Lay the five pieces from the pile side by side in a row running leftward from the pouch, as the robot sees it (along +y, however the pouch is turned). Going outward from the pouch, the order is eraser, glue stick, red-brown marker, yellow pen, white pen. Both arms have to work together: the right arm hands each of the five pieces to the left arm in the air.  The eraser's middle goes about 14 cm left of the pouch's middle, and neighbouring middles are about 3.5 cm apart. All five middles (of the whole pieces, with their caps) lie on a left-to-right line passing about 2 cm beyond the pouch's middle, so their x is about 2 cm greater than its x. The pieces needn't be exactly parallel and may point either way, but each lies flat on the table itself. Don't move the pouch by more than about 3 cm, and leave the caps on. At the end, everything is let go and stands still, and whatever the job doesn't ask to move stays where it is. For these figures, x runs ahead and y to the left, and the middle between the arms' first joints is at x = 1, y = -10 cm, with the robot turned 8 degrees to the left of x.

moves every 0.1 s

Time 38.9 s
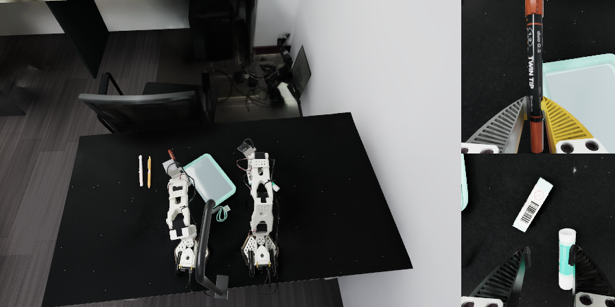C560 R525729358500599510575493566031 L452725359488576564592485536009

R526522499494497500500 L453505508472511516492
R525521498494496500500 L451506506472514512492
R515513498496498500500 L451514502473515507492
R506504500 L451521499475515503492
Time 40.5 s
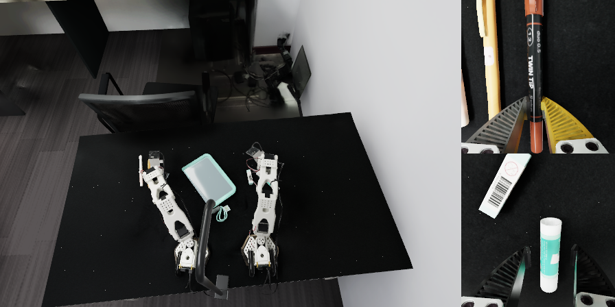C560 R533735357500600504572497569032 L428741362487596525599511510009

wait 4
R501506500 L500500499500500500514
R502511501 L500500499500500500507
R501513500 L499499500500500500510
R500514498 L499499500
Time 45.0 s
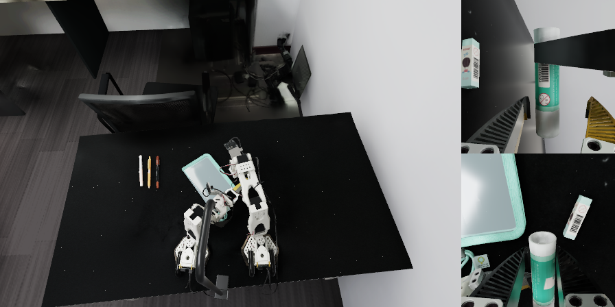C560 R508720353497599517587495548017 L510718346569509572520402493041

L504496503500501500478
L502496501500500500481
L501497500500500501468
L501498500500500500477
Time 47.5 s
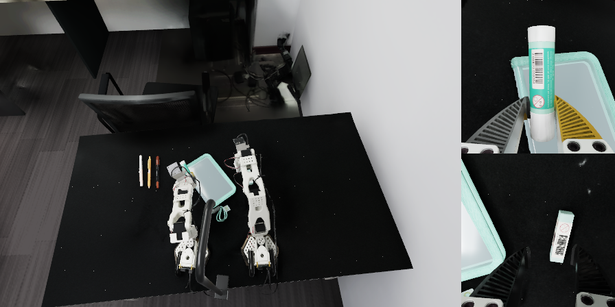C560 R513731362499599511596498529033 L458725359493571570590474534017

R515526511495511500500 L461504512475508518490
R511517506496506500500 L461504512474511514490
R506507501498503500500 L460506510473514510490
R504502500 L460515507475514507490
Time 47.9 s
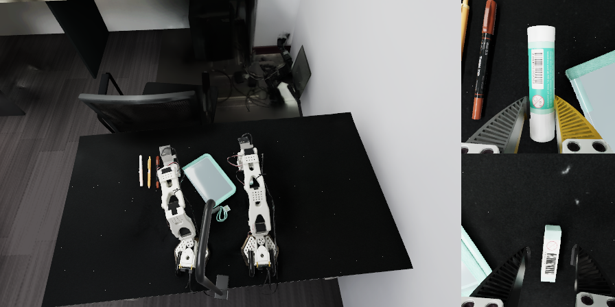C560 R515735364500600508597498523033 L443727364488591539598504521017

R504502500 L460522506477515503490
R503502499 L475530503486508501490
R503502499 L488533502496503501490
R503502500 L495527498
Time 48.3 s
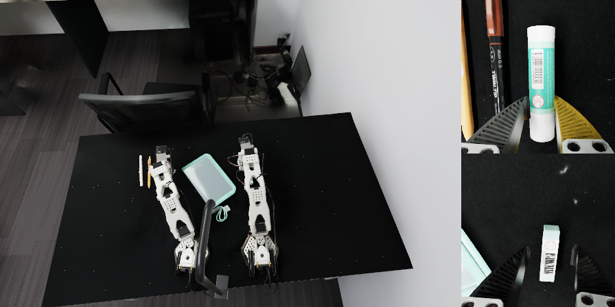C560 R516735364500600508598498522033 L436739365490596525599507510017

R502501500 L498517497
L497509498
L497504498
L497504498
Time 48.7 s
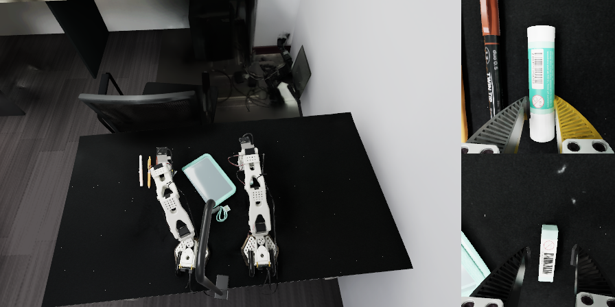C560 R516735364500600508598498522033 L436740365490596526599508510017

L497503498
L497503498
L497503498
L498503498
L499502499
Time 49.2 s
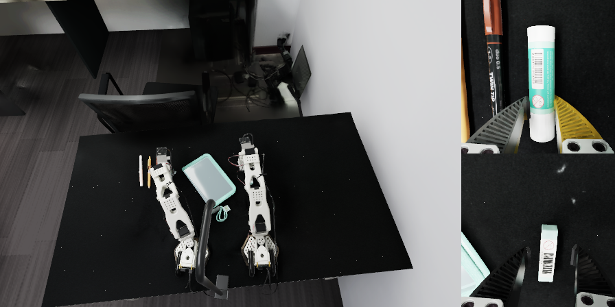C560 R516736364500600508598499522033 L435740365490596526599508510017

L499502499
L500502499
L500502499
L500502499
R501506499500502500500 L500501499499500500514
R503511499500505500500 L500500499499500500507
R503513498499504500500 L499500499499499500510
R501509501 L500499500
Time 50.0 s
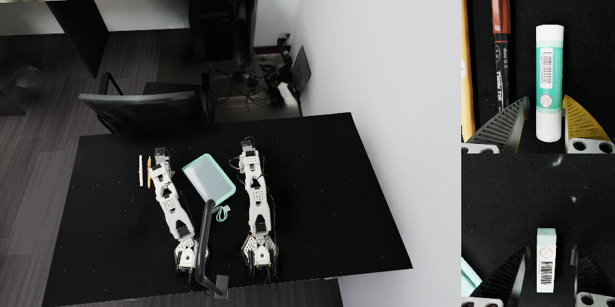C560 R517741363500600505598499517033 L434740365489596527599508512026

R500509501 L501487499
R500509500 L502476497
R503506501501501500483 L514465496508495501500
R505502501501502500483 L526458495517491501500
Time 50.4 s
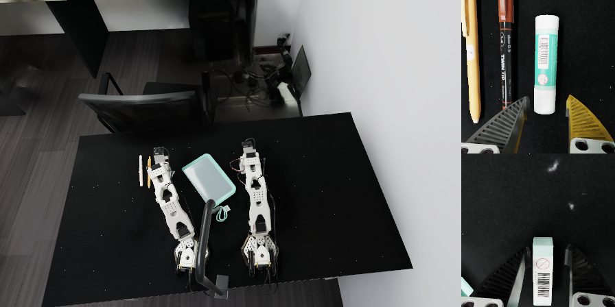C560 R517743364500600508599499516023 L437733362489595529598507516028

R504501500500502500472 L541469490523487497500
R501501500500500500482 L547481487527486492500
R500500500500500500487 L547486483529486488500
R500500500500500500487 L545488481529489483500
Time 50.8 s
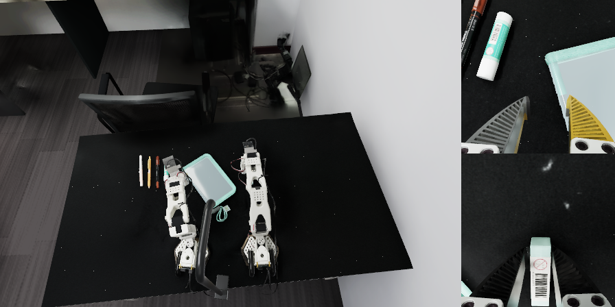C560 R518743364500600508599499515014 L454725356490579560592485535028

R500489500501500500487 L542490482526493480505
R500477501 L540490485525497477505
R496466497503497500490 L540490487522500474506
R491457496508493500490 L541491488519504472500
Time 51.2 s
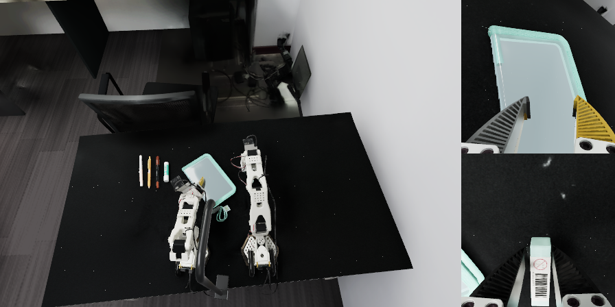C560 R518735363500600509599499515014 L470723350510555583578445528034

R481458482507481500490 L542490490516508471500
R472462471506471499490 L543492490513511470500
R473471472505474499490 L544492489509513470505
R482478479505481499490 L545496487504516471505
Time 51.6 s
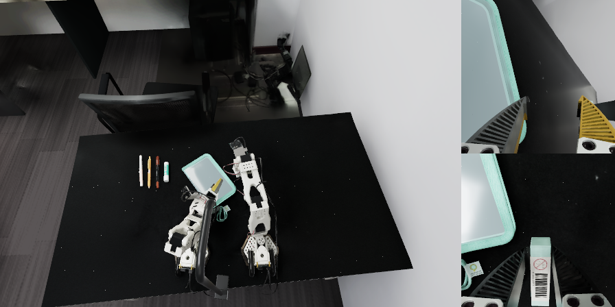C560 R511722354497599516590495543014 L487720346541528587550413504037

R490489489502489500490 L543494485502516471500
R494495496501495500490 L541495483499517472500
R497498498 L532493486500514477500
R497498499501497500490 L524495489499511483500
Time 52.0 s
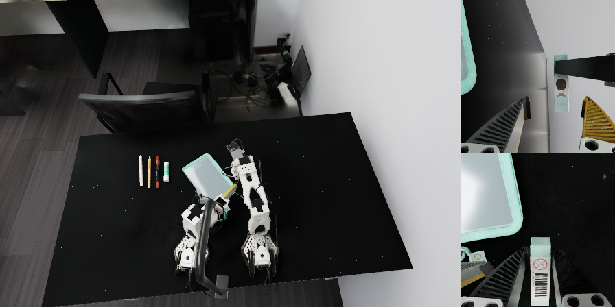C560 R510720352497599517588495547014 L501721341565511576519402499039

R497498499501497500490 L514495494500507490500
R497498499 L507495498501503495500
R497498499 L504495499501501497500
L504495499501501497500
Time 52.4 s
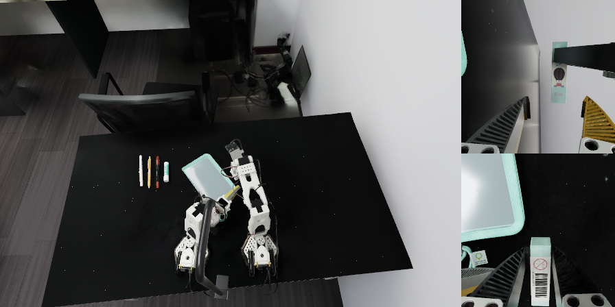C560 R509720352497598517587494549014 L502721340567509573514401498039

L503495499501501497500
L503495499501501497500
L502497500
L502498500
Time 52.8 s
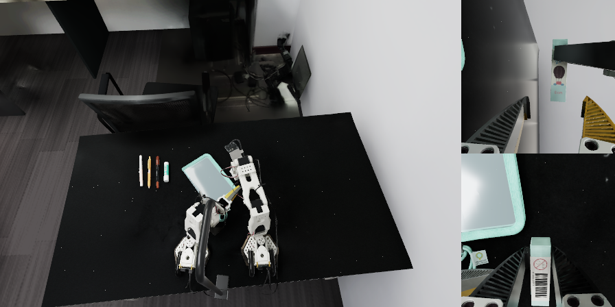C560 R509720352497598517587494549014 L503720340568508573513401499039

hold
hold
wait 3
L504499505502500499500
L509498509503500497500
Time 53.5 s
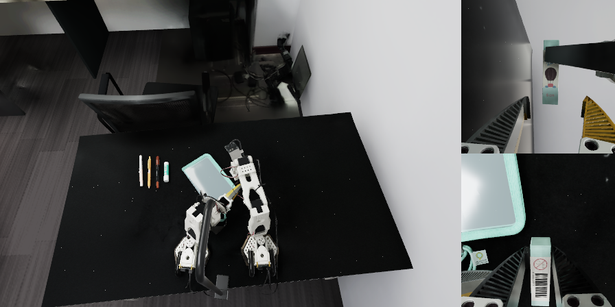C560 R509720352497598517587494549014 L504719341568503573510401495039

L513498511504501496500
L515498512504501497500
L511496510502501498494
L508496507500500500494
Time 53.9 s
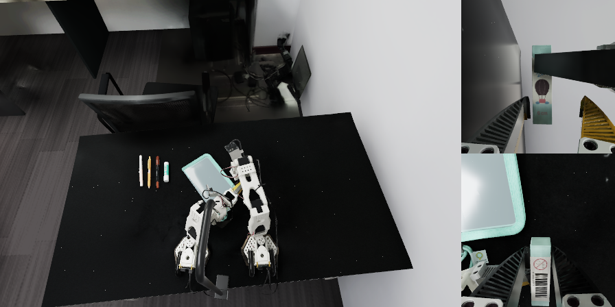C560 R509720352497598517587494549014 L509717346569497572506401491036

L504497502500500501478
L501495500500500500481
L500498500500500501472
L500498499500500500481
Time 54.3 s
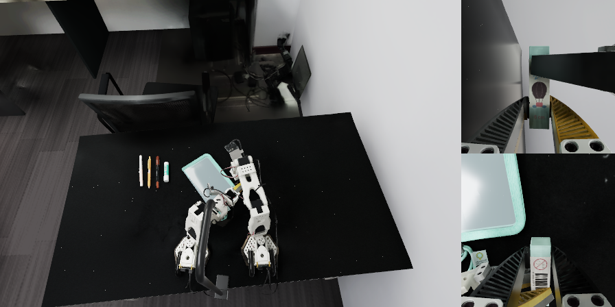C560 R509719352496598518587494549014 L510716346569498572506401491014

L500499499500500500487
L500499500501500500487
L500499500501500500487
hold
R500501500500500500514
R500500500500500500510
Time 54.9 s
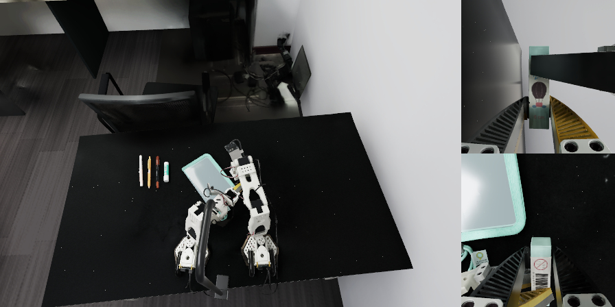C560 R509719352496598518587494549019 L510716346569498572506401491014

R499497499500499500514
R498494500500499500507
R498492500501499500500 L493508500500498503490
R498490501 L487514501500496506490
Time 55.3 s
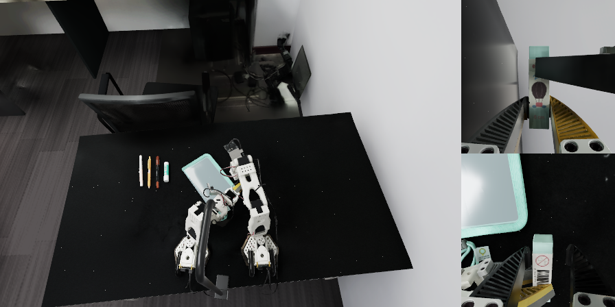C560 R508717351496598517586494551029 L510716346569496572505401489014

R503492498502503501500 L472515509500488515490
R507493496504506501500 L457514519501481524490
R514497494504510502500 L445513522498476528490
R517502491504513502500 L444511518496477529490
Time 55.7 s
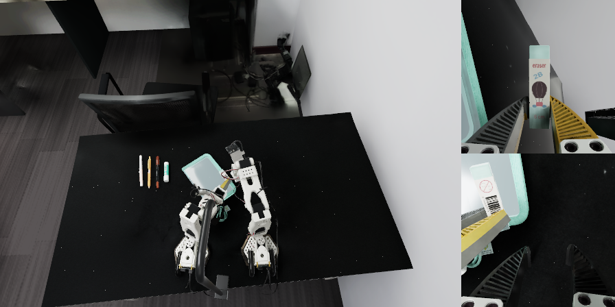C560 R510716348496598520588494547029 L493721351547517587540409496014

R516505490504513502500 L447506513495481529490
R517505489504514502500 L446508510491482530490
R516505488504514502500 L451506508488487530490
R515505488505514502500 L455506507484491529490
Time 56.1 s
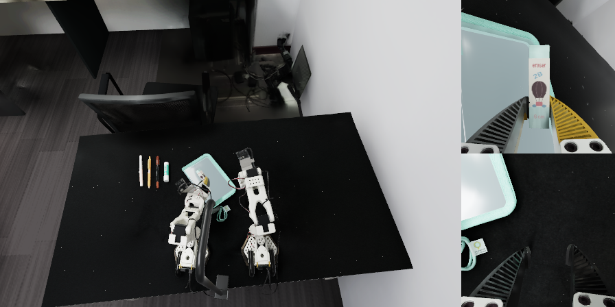C560 R515719343497597525595495531029 L473725354514548587574437523014

R515506488505513502500 L460502509482496527490
R514506487504513502500 L463502510479500525490
R513506487504514502500 L466502511476505522490
R513506487505514502500 L468505510474508519490
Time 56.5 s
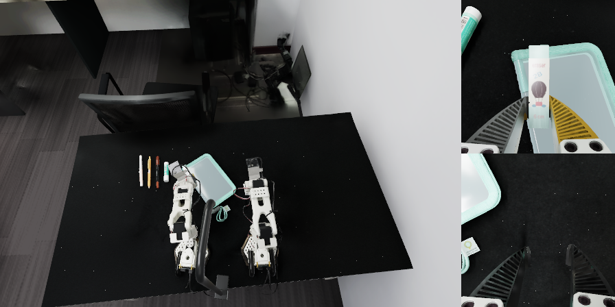C560 R520722338499596530599496516029 L459725358495575566591477533014

R510504489504511502500 L469505511474512516490
R508503492504509502500 L469506511472514512490
R505501496503507501500 L469513510473515508490
R503500499501504501500 L469520508475516505490
